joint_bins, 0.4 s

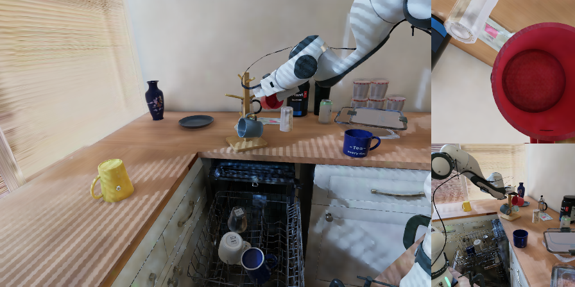R joints -7 4 -5 -111 -126 167 -26, 726 -141 262, 86 -37 -34, 26 91 -33, 13. Camera -60 605 478, 79 -46 -40, -53 -85 -7

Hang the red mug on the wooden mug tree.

133 130 132 126 137 119 123 0
